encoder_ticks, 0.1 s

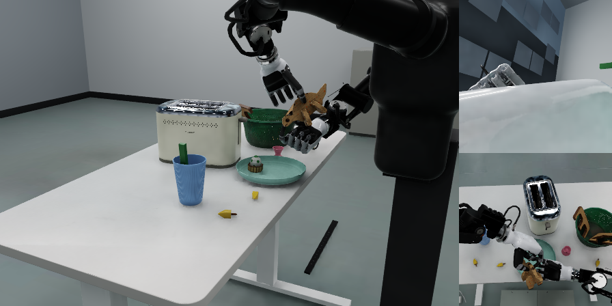R joints 40 -30 7 87 30 24 -6, 318 19 122, 48 64 60, 15 61 -78, 16, tips -45 125 183, -48 165 202, -49 123 148, -68 130 137, -88 137 128. L joints -103 31 17 -90 56 -35 -20, 263 27 181, -79 -19 -58, 42 -85 -30, 10, tips 37 118 189, 39 166 199, 43 125 148, 65 130 141, 85 134 133. Camera -102 1095 403, 46 -83 -31, -88 -48 0
2498,1706,2123,3037,2392,2319,1977,16,-45,125,183,-48,165,202,-49,123,148,-68,130,137,-88,137,128,874,2403,2237,1029,2682,1651,1818,10,37,118,189,39,166,199,43,125,148,65,130,141,85,134,133

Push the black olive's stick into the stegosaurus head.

2514,1715,2128,3030,2343,2319,1994,0,-45,124,183,-48,165,202,-49,123,148,-68,130,137,-88,137,128,870,2461,2237,965,2693,1694,1836,0,37,118,189,39,166,199,43,125,148,65,130,141,85,134,133
